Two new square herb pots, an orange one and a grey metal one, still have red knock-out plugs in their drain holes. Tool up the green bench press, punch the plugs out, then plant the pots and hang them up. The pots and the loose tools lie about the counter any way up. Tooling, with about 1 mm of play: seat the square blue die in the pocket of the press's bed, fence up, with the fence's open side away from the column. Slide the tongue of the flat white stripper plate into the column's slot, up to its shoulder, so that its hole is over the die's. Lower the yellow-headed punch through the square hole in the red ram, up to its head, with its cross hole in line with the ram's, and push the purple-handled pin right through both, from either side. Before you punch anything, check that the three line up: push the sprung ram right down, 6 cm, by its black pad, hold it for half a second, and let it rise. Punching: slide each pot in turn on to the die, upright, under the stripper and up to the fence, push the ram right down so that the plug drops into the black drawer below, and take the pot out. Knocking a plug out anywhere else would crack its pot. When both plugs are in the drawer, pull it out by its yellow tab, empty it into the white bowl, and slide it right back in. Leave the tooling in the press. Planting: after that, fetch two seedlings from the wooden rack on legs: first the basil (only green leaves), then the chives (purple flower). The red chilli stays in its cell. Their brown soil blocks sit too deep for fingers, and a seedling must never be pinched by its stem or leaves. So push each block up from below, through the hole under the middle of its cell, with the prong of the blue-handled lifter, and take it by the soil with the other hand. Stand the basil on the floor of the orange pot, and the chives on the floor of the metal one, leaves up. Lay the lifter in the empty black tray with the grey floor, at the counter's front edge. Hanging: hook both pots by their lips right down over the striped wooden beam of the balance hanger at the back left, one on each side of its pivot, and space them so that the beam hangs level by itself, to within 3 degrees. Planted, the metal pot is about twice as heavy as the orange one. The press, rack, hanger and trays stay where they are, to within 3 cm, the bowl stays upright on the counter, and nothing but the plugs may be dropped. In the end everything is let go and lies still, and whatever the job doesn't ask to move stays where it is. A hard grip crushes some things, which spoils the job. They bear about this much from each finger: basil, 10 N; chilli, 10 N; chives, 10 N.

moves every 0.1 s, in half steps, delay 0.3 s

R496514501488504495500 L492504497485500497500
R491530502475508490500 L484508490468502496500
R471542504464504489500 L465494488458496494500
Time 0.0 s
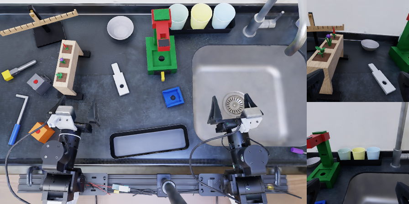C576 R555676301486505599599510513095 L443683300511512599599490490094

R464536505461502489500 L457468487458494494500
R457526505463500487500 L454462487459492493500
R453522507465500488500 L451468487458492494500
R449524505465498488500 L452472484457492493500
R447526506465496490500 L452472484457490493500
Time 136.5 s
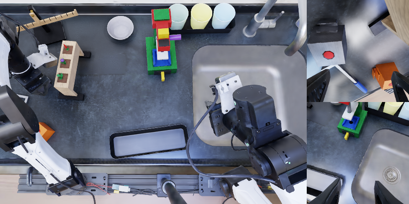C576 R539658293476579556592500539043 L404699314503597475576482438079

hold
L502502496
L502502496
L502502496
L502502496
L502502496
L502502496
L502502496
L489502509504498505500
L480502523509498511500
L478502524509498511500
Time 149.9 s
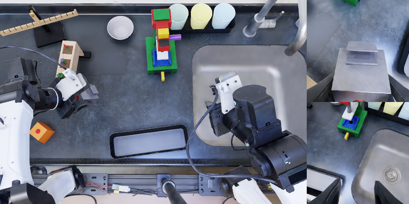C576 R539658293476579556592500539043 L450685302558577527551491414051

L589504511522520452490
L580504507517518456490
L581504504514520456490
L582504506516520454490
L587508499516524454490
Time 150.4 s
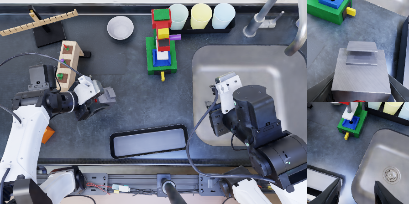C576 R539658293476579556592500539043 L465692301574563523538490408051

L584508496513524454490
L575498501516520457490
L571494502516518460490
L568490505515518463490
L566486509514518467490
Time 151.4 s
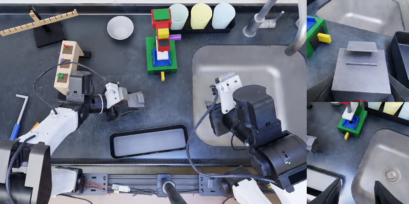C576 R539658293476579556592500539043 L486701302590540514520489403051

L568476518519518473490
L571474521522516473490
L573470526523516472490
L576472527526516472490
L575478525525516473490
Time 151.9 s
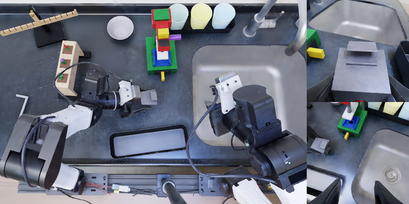C576 R539658293476579556592500539043 L497704305594533511515490402051

L558492515523516478490
L545502509518514481490
L528496505518510484490
L518496500517510486490
L513494497516510488490
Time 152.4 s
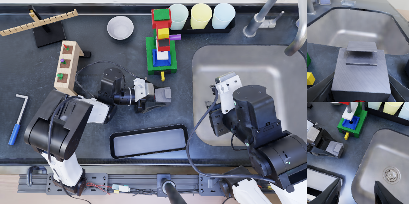C576 R539658293476579556592500539043 L509708309597524506508493401051

L512498495515510490490
L510498494514510488490
L509498495514510488490
L508498493515510490490
L506498492512510490490
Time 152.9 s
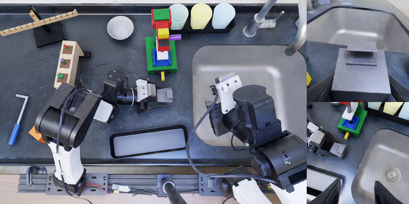C576 R539658293476579556592500539043 L510712309597523506507494400051

L505504490509510492490
L505504490509510492490
L504504489506508495490
L502504487505508493490
L502504487503508495490
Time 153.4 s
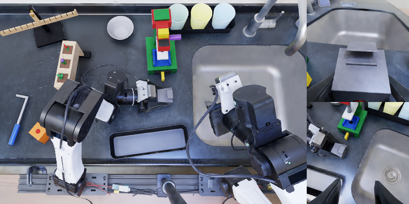C576 R539658293476579556592500539043 L511713310598521506506497400051

L504502486503508495490
L502502487503508495490
L502502487502508496490
L502502487500506497490
L501502489
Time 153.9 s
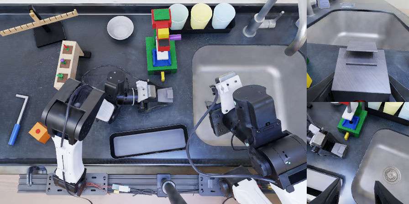C576 R539658293476579556592500539043 L511713310598520505506499400051

L501502492
L501502492
L500502494
L500502494
L499502496
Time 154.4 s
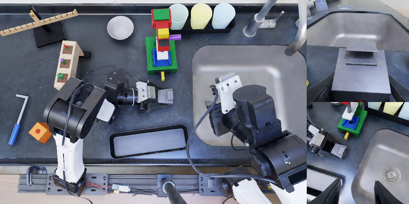C576 R539658293476579556592500539043 L511713309598518503503500400051

L499502496
L499502496
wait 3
L502502499500500500526
L502502499500500500526
L502502499500500500523
L501498504
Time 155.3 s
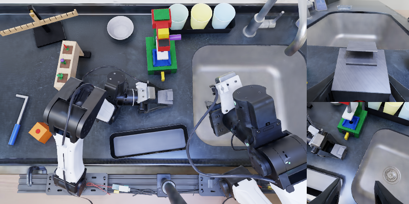C576 R539658293476579556592500539043 L511713309598518503503500400051

L500496506
L500496506
L500496506
L500496506
L500496506
L500496506
L500496506
L500496506
L500496506
L500496506
L500496506
L500496506
L501496504
L501498504
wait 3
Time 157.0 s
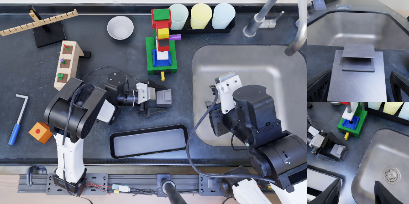C576 R539658293476579556592500539043 L511713308598518502502499400075

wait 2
L481496487498504501500
L463490476497508500500
L445484473494508502500
L435476471491506502500
L441466469493506504500
L449468462491504505500
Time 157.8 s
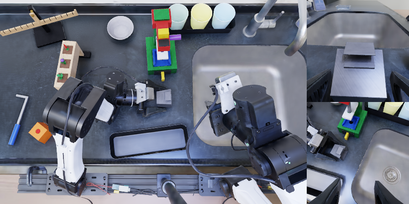C576 R539658293476579556592500539043 L509713308598518502502500400075

L458468452487506506500
L464468444485506507500
L469468440484506509500
L471470436484504509500
L472470440485502510500
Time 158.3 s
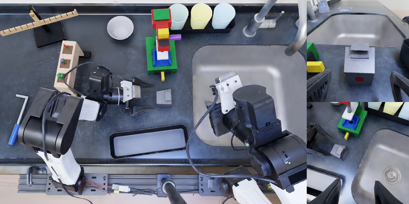C576 R539658293476579556592500539043 L499706308598520503503501400075

L471470443485502510500
L471468448486502512500
L472468453488500513500
L473464454488500513500
L473462457491498514500
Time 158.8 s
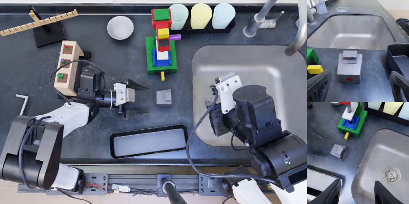C576 R539658293476579556592500539043 L494696301597525502502501400075

L477472464490498522500
L484484469488496529500
L493496482487494540500
L498506489487494549500
L506516492486496554500
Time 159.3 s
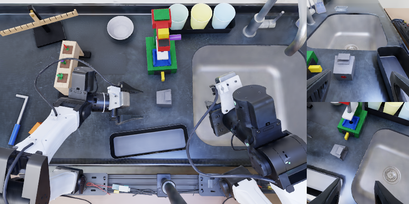C576 R539658293476579556592500539043 L491689297595530503502501400075

L508524493485496558500
L506528492484496561500
L503530492481494564500
L501530492480492565500
L496526493483492565500
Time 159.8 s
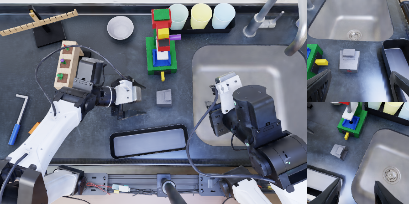C576 R539658293476579556592500539043 L494687300585553505504502400075

L493524492484492567500
L492524491484492567500
L488522489485492568500
L487522488485492568500
L483518486487494570500
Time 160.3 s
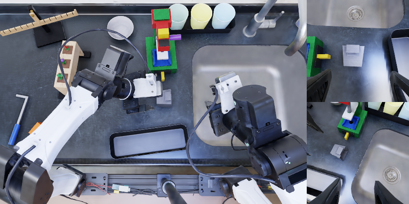C576 R539658293476579556592500539043 L500687304563577504503502400075

L480516486487494570500
L477512486488494571500
L475510487488494571500
L485516495494494566500
L492524499497494561500
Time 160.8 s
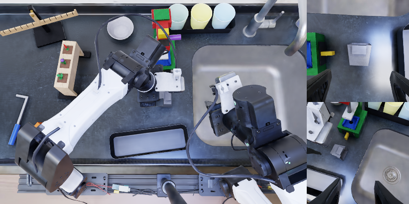C576 R539658293476579556592500539043 L506688308536593503503502400075

L479522491497494548500
L473534484494496542500
L465536478493498538500
L473540478493500532500
L479538479494502529500
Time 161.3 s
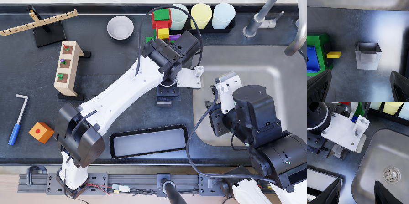C576 R539658293476579556592500539043 L512692312510599504504504400075

L477526480495500525500
L476522481496500522500
L477518483496500520500
L477520483496500517500
L477524483496500517500
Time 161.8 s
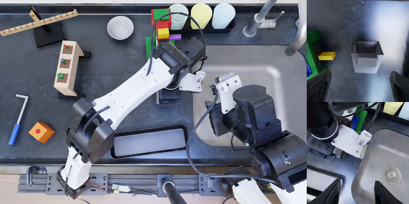C576 R539658293476579556592500539043 L512698311501600502504502400075

L479528481496500517500
L477532480496502517500
L477528480496502517500
L477524480496502517500
L479518481496502517500
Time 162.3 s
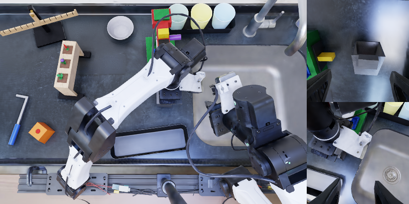C576 R539658293476579556592500539043 L512699311501600503504503400075

L477518483496502517500
L476518481495502515500
L476516481495502515500
L479514481495500515500
L483510486495500512500
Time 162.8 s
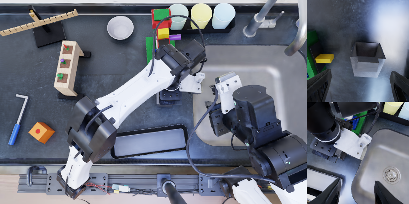C576 R539658293476579556592500539043 L512701311500600503504503400075

L484504488495500510500
L486500491495500507500
L491498492
L495498497
hold
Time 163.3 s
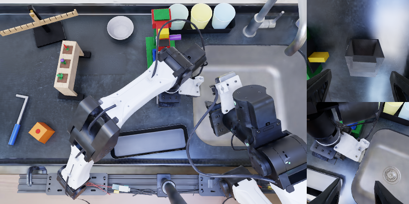C576 R539658293476579556592500539043 L511703310495600501503502400075

hold
hold
hold
hold
hold
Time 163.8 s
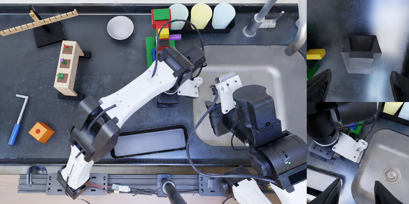C576 R539658293476579556592500539043 L509703309493600500503500400075

hold
L506512510505500496500
L509524519508500493500
L506538516506500495500
L503544516506500495500
L505540515506500495500
L503538513505500496500
L504532510
L501530510503500497500
L501522510
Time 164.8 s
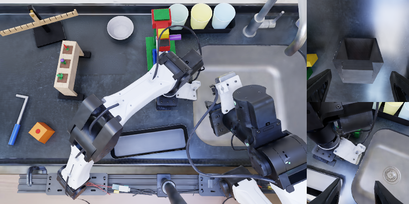C576 R539658293476579556592500539043 L509709308492600499503500400075

L505514512
L505510512
L505510512
L502508511
L504508510
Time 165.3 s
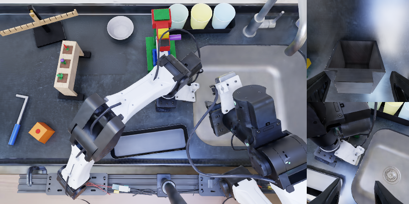C576 R539658293476579556592500539043 L508712307492600499503499400075

L504506510
L502504509
L501502507502500499460
L498502504500500500460
L498500501500500500460
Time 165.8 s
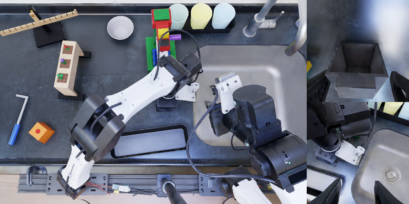C576 R539658293476579556592500539043 L509713308493600500503500400075

L497500500500500500460
L499500498500500500460
L499500498500500500460
L495470497
L491438492500502503490
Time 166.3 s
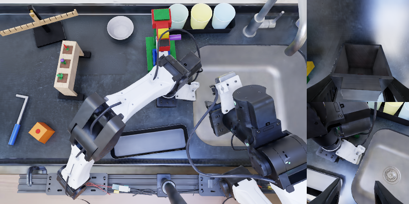C576 R539658293476579556592500539043 L509713309494600501503501400053

L495436494
L502434499500500500490
L503446500
L499458496
L496466493
L498468494
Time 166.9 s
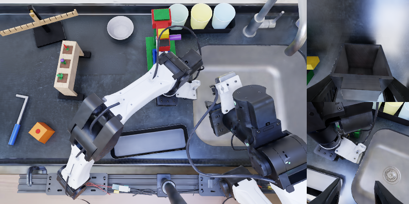C576 R539658293476579556592500539043 L509709309493600501503501400053

L499468496
L500468497
L500470497
L500478497
L499484496
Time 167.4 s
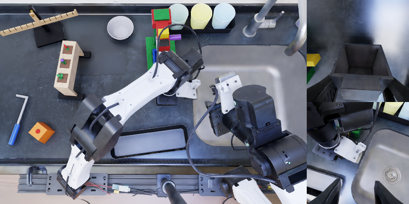C576 R539658293476579556592500539043 L509708309492600500503500400053

L502486496
L504486499
L504486502
L503488503
L503492503
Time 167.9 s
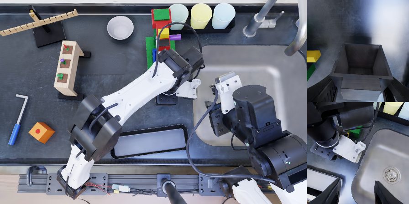C576 R539658293476579556592500539043 L508706308491600499503499400053

L503496500
hold
hold
hold
hold
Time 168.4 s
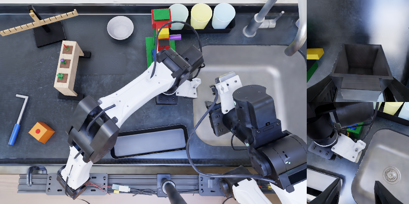C576 R539658293476579556592500539043 L508704309493600500503501400053

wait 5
L511506504501502483490
L522508507501504467490
L522502504502506453490
L522494507502506445490
L521486506506508439490
L524484506507510435490
L522484504506512434490
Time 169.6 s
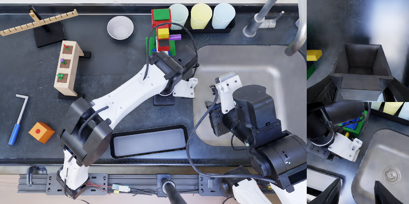C576 R539658293476579556592500539043 L507705308506600501505500400053

L524482506508512432490
L524478506509512431490
L525476505509512431490
L525470505512512431490
L524468506513514430490
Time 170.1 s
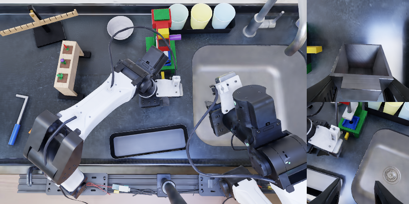C576 R539658293476579556592500539043 L503703307536593502507499400053

L521464506515514429490
L520460504516514427490
L518458506516514427490
L517454504518514426490
L514452504518512429490
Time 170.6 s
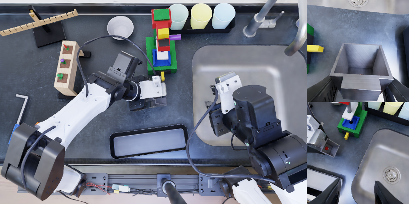C576 R539658293476579556592500539043 L500702306561579504509498400053

L510450499518512429490
L510456499513510433490
L507466502510510438490
L515468511509510447490
L521476521508510454490
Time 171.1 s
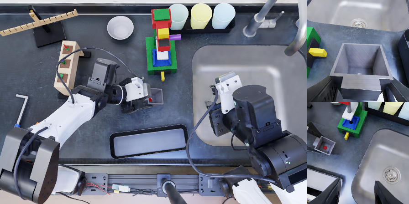C576 R539658293476579556592500539043 L497701306583555508511497401053

L536476535507510459490
L545474546510510462490
L549476547510512465490
L550474552511512467490
L551480546512514471490
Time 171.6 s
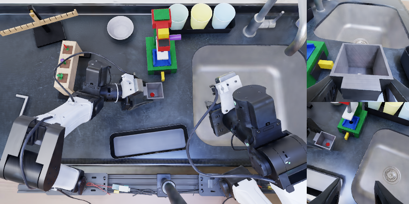C576 R539658293476579556592500539043 L498699310594534511513496401053

L546490537512516477490
L534494521510514481490
L523494517511512485490
L516496515511512488490
L513496518512512490490
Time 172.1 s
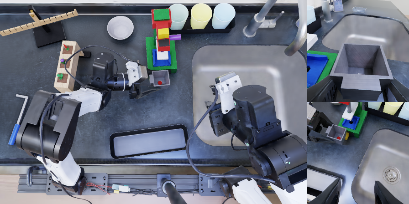C576 R539658293476579556592500539043 L504699322597522512513494401053

L510500518512510492490
L508502509509510492490
L507506508508510493490
L507510508508510493490
L506510510509510495490
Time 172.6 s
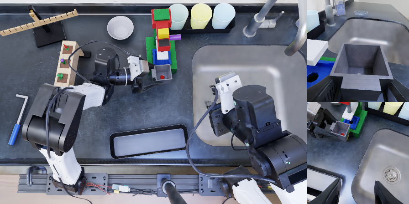C576 R539658293476579556592500539043 L505699325597520512513495401053

L503512513509508495490
L502512509509508495490
L501512504506508495490
L503512500506510495490
L504510499506510495490
